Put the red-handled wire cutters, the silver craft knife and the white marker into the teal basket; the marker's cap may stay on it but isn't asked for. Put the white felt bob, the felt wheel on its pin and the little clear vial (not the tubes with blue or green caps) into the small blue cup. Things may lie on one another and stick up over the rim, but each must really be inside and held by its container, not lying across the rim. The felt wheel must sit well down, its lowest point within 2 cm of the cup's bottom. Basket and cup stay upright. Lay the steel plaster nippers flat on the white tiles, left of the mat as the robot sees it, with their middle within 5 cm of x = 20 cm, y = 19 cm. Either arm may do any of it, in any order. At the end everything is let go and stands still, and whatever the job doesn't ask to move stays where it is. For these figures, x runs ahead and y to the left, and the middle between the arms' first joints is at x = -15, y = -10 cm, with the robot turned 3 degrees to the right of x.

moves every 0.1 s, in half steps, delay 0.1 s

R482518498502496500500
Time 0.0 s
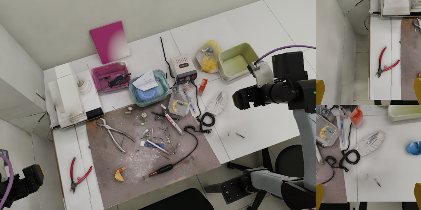C568 R581668329485590541594501533093 L404664261480587546593502535093

R464536495502494502500
R447550493505492505500
R438542495513492506500
R437534501519494509500
R439532506521496509500
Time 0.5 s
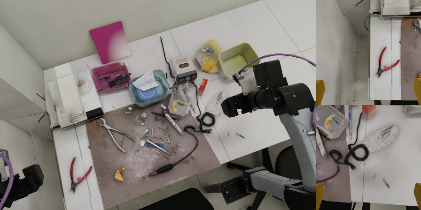C568 R572680326481592534591504540093 L404664261480587546593502535093

R438534510519496509500
R436534509519496509500
R434532511521498509460
R432530511521498511460
R432528511521498511460
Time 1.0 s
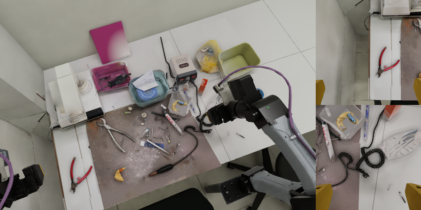C568 R560693323477591535588504548064 L404664261480587546593502535093

R432528513521498511472
R432530513520498513481
R432534513518498513495
R431538515518498513500
R429542516517498510500
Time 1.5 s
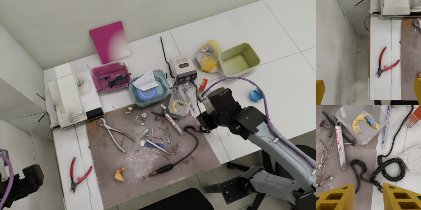C568 R547703321471588538584505554026 L404664261480587546593502535093

R429550516517498510500
R429550516517496510500
R449528517515500510500
R451522519515500510500
R453518518515500510500
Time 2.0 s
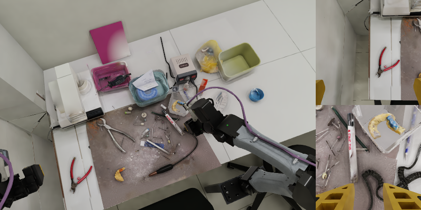C568 R536715320467586539581504559026 L404664261480587546593502535093

R454528512513500510500
R466520509509500507500
R470514512509502507500
R472508514511502508500
R472514510509500505500
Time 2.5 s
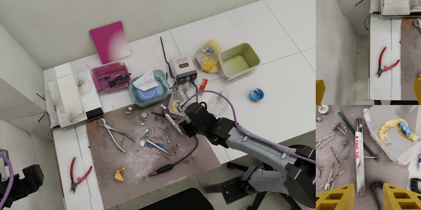C568 R531720321463584541579505561026 L404664261480587546593502535093

R477516507507500505500
R479512509507502505500
R479510507507502505500
R479510507507502505500
R481510507508502503500
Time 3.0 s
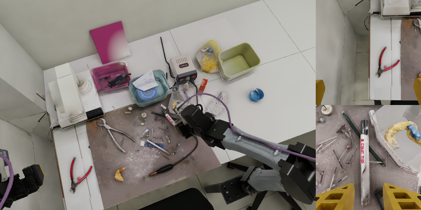C568 R527723321462582542578505562026 L404664261480587546593502535093

R485506508506502503500
R489502507506502503500
R493500507506504503500
R493498507506504503500
R495500505
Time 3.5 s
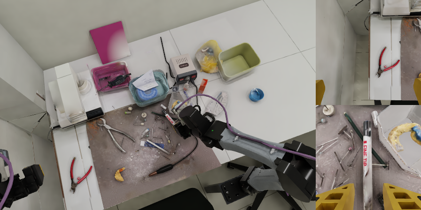C568 R526724321461582542578504563026 L404664261480587546593502535093

R495500505
R495500503
R497500504
hold
hold
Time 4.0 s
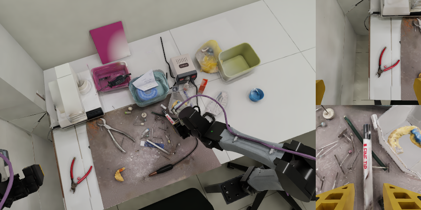C568 R525724321461581545579504562026 L404664261480587546593502535093

hold
hold
R492524503495496493500
R487542506491496489500
R485540508491496491500
R480524511495496495500
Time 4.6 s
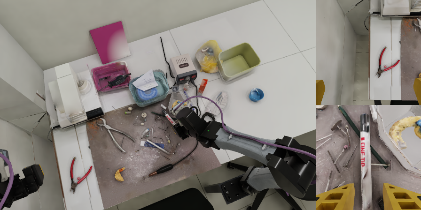C568 R526731321466584541579502561026 L404664261480587546593502535093

R473504517498494500500
R472502516498494500500
R476504513
R481504509498494500500
R483502510
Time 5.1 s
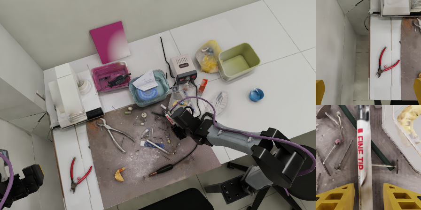C568 R525737322470588538579500561026 L404664261480587546593502535093

R483500510498494502500
R483500510498494502500
R483500510
R483496510500494502500
R483494508
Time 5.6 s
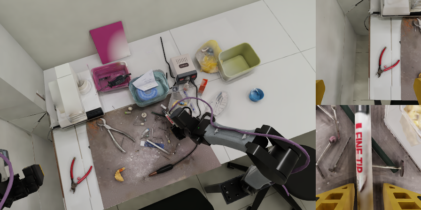C568 R525740322472589537579500561026 L404664261480587546593502535093

R485494506
R487494504
R489494505
R489494505
R492494503
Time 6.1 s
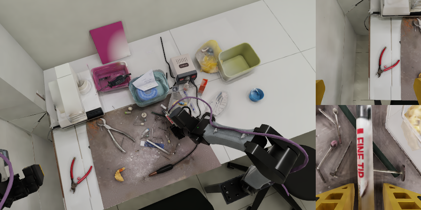C568 R524740323471588537579500562026 L404664261480587546593502535093

R494494499
R498496498
R501498496
R503500496
R503500494
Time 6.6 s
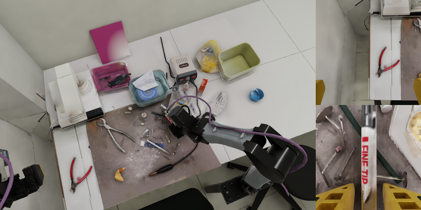C568 R522739323470588537577500563026 L404664261480587546593502535093

R503500496
R505500497
hold
hold
hold
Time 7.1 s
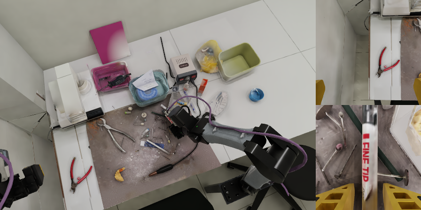C568 R523739323470588536577500564026 L404664261480587546593502535093

hold
hold
R500498500500502500474
R500498500500502500474
R500498502500502500485
R500498502500502500485
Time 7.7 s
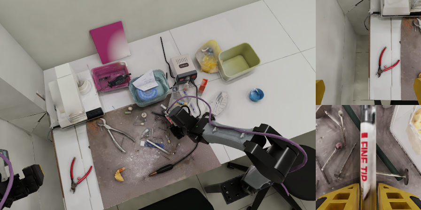C568 R523739323471589536577500564015 L404664261480587546593502535093

R500498502500502500485
R498474502505500507490
R497450504511500512490
R497424504514500518490
R497406504517500523490
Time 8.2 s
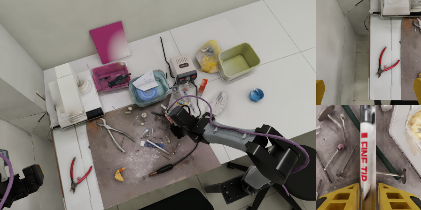C568 R523736323469587537577501564015 L404664261480587546593502535093

R497408506516494518490
R499420510513488510490
R493432519508478501490
R483426532508470497490
R476420539508464497490
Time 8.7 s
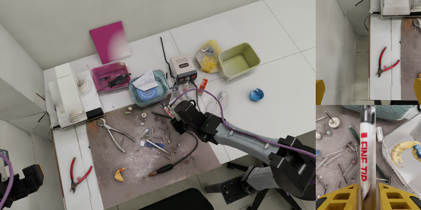C568 R521720326459581542574502567015 L404664261480587546593502535093

R475426537507460493490
R475444537506456489490
R475464537502454484490
R472484543502452484490
R469492546502452484490
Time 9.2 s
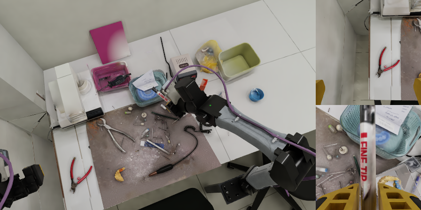C568 R515702337452578539558495581015 L404664261480587546593502535093

R465502552504452488490
R460508555503452490490
R458518557503454492490
R458522559505454493490
R458526559505454495490
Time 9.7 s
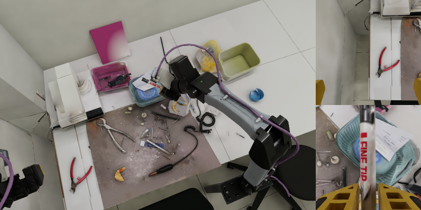C568 R507698350448580530537489592015 L404664261480587546593502535093

R458528559505454495490
R470528538503466496490
R476532531501468496490
R479536523499470496490
R475534533500472498490
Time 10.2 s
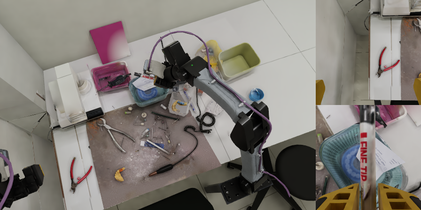C568 R500700361445580524517483597015 L404664261480587546593502535093

R485536522498478498490
R493546509494484497490
R495546503492486497490
R493546505492488499490
R493546507492490499490
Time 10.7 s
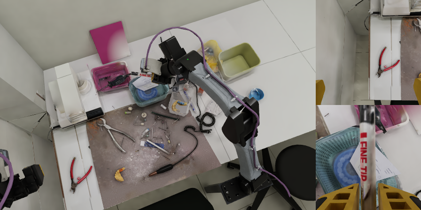C568 R497702365444580519508482598015 L404664261480587546593502535093

R495548505492492499490
R497544506492494499490
R495542505492494499490
R495538507494494499490
R497534506494494501490
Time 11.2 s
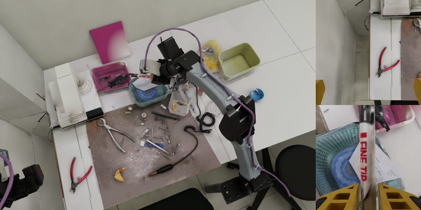C568 R496706366445582517505483598015 L404664261480587546593502535093

R498532502494494501490
R500528502494496501490
R498528502494496501490
R498530502494496501490
R500526502494496499490
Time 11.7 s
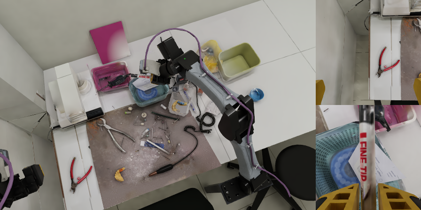C568 R496707366444582516504484599015 L404664261480587546593502535093

R500518502
R498506502
R498494500
R498492500
R500496498
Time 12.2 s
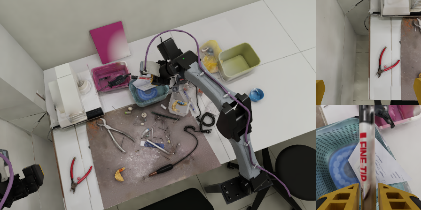C568 R496711367444582513503486599015 L404664261480587546593502535093

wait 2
R500524498496500497490
R500546498493500495490
R500548498493500495490
R500560498491500493490
R500558498491500493490
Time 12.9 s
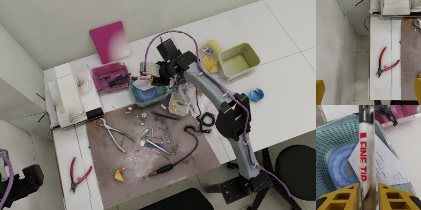C568 R496714367445583511502488599015 L404664261480587546593502535093

R500554498493500495490
R500546498493500495490
R500532498
R500530498
R500528500
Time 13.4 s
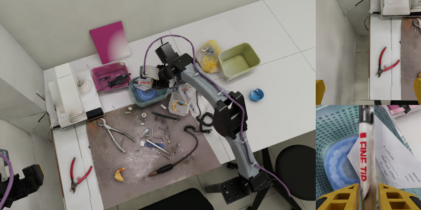C568 R496721367448585508502492600015 L404664261480587546593502535093

R500532500496500497490
R500538500
R500542500495500495490
R500534500
R500524500
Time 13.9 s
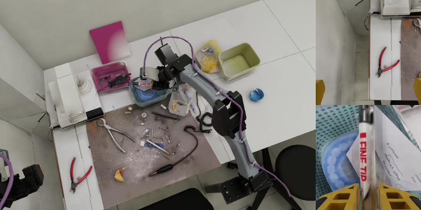C568 R496724366449586506502494600015 L404664261480587546593502535093

R498512502
R498508502
R498508502
R498508502
R498508502
R498508502502500500514
R498506502502500500509
R498504502502500500507
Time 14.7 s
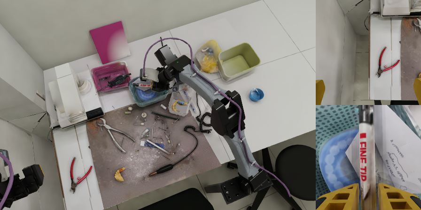C568 R497726366450586505502495600021 L404664261480587546593502535093

R500504502
R500506500
R500506500
R500504498
hold
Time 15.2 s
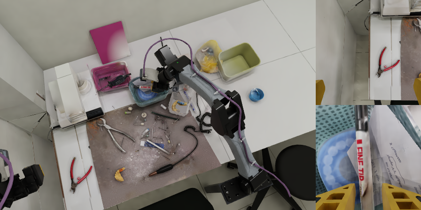C568 R496726367449586506502494600024 L404664261480587546593502535093

hold
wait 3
R502472502504502503500
R502446502509502505500
R502416502513502510500
R500386502518502513500
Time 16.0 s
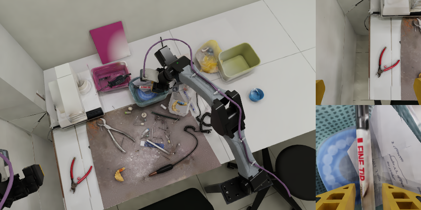C568 R497728366450586505502495600024 L404664261480587546593502535093

R499354494522504517500
R497334481524506519500
R502352458518512517500
R501380437512516514500
R499410419507520509500
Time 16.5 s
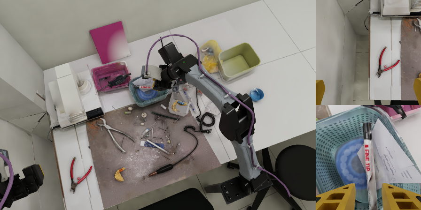C568 R498713362446583511504490599024 L404664261480587546593502535093

R497424417503522508500
R498428423505526509500
R500428427505528511500
R502430428506528513500
R502432428506528513500
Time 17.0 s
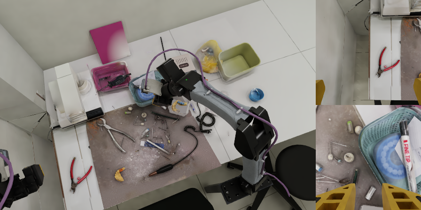C568 R499710342448585512513494599024 L404664261480587546593502535093

R502438428506530513500
R502444430506530513500
R504456430504532513500
R505468432504532515500
R505482438504532515500
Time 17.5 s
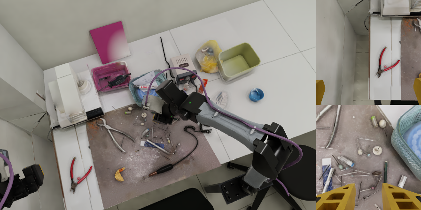C568 R501709324450585515524497597024 L404664261480587546593502535093

R502490444504532515500
R497498451506534517500
R496504457505534519500
R493484481507528519500
R489480490509526519500
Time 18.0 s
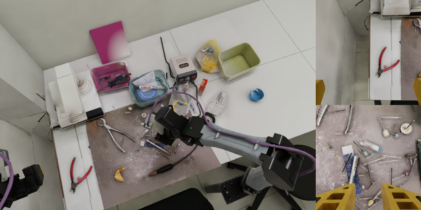C568 R504719308453587517536501593024 L404664261480587546593502535093

R485476494509524521500
R488484484509522519500
R489476490508518517500
R486470498510518517500
R485466504510518517500
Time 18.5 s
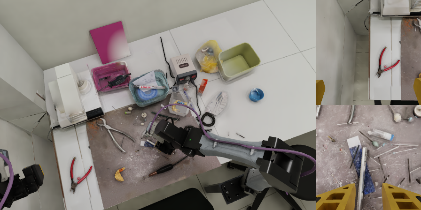C568 R504725302454586520544502590024 L404664261480587546593502535093

R488470500510516517500
R490472499508514515500
R490470501508512515500
R490468503508512515500
R488468500508512515500
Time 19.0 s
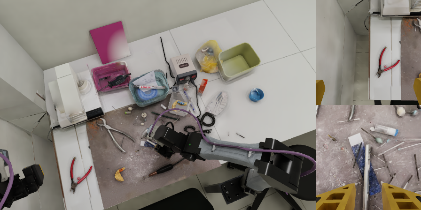C568 R504728300453586522548503588024 L404664261480587546593502535093

R490470501508512515500
R490466503508510513500
R489464509510510514500
R488460513510508514500
R488460513510508514500
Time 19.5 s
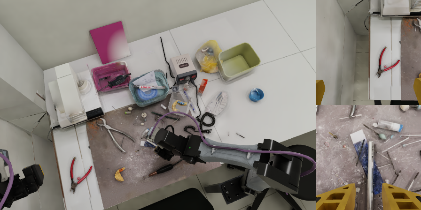C568 R504729298453585523549504587024 L404664261480587546593502535093

R490460511508508513500
R490460511508508513500
R491464509507506511500
R493474507505504509500
R495488503
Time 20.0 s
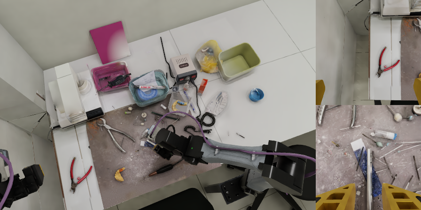C568 R503725299450582527552503586024 L404664261480587546593502535093

R498496502
hold
hold
R492522503497500494493
R487542504495500489493
R485544504496500487500
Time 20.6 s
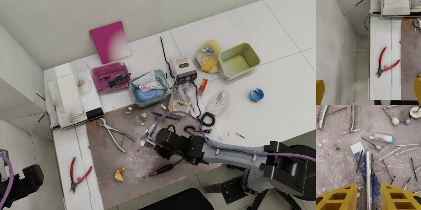C568 R503725300450582528552503585019 L404664261480587546593502535093

R485552506496500485500
R485546506496500487500
R485542506495500489500
R487540506495500491500
R491536505497500492500
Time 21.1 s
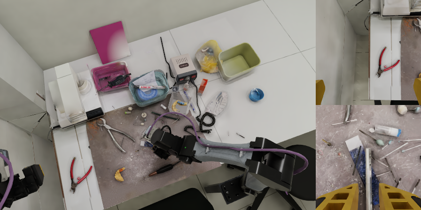C568 R502732300455586526553502585017 L404664261480587546593502535093

R491532505497500492500
R489530505497500494500
R491532505497500492500
R492534503497500492500
R494530503497500494500
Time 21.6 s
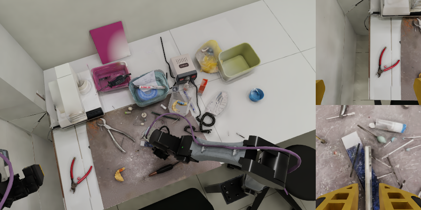C568 R502736300458587525553501585017 L404664261480587546593502535093

R494524503497500494500
R492520503
R494520503
R494520503497500495500
R495520503497500495500
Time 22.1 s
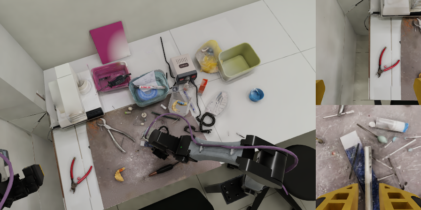C568 R501737300458587525553501585017 L404664261480587546593502535093

R498516502
R498508502
hold
hold
R502504498
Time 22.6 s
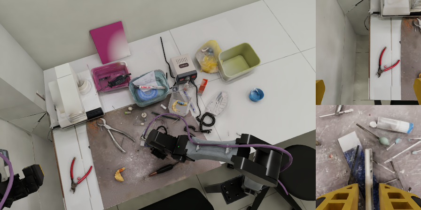C568 R500739301459588525553501585017 L404664261480587546593502535093

R505504497
R503504496
R503504496
R503504496
R502504498
R502502498
R502502498
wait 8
R502502498500500498483
R502502498500500498483
R502502498500500498493
R504502501500500498493
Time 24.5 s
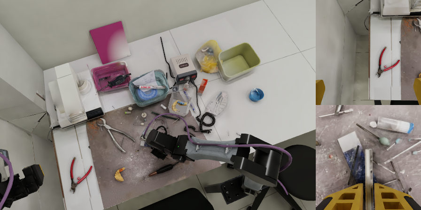C568 R501739301460588524553501585007 L404664261480587546593502535093

R504502501500500498494
R502476500501500504494
R502452500505500511494
R502424500508500517494
R500398502511500524494
R498386512511494524494
R499392522512490518494
R499406534511484508494
R491406547512478504494
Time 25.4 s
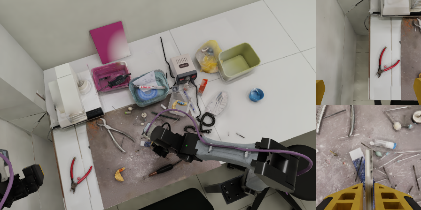C568 R500725302451583527552502586007 L404664261480587546593502535093

R487398553514472504494
R487400551516468502494
R489412551514466498494
R491424551513464494494
R490444559513464492494
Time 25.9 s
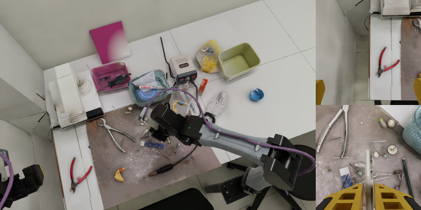C568 R497708315447580528541496591007 L404664261480587546593502535093

R492464561512462489494
R491482563512462487494
R489486565512462489494
R484488569511462491494
R483492568511462493494
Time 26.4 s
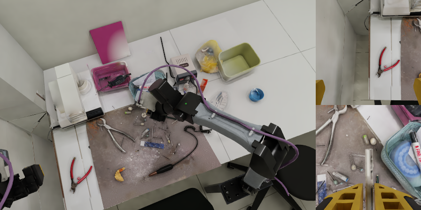C568 R494702330447581524525487596007 L404664261480587546593502535093

R482494570511464495494
R484496569511464495494
R484496571511464495494
R484496571510464497494
R490498543508470497494
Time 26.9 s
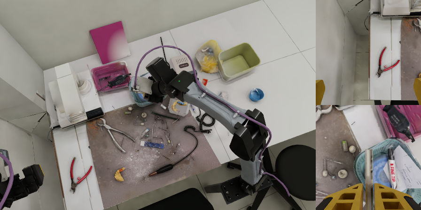C568 R489701347446581521508480598007 L404664261480587546593502535093

R493502533506472497494
R494502527505474497494
R489498535504476499494
R496502528502482498494
R502514512498486498494
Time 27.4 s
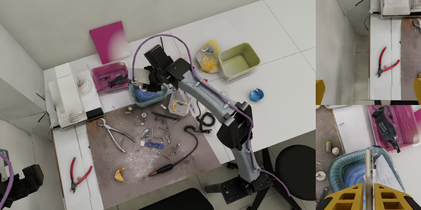C568 R487701357445581519496474597007 L404664261480587546593502535093

R504520503496488497494
R500520500496488497494
R499520504496490499494
R499516506496492499494
R501514506496492499494
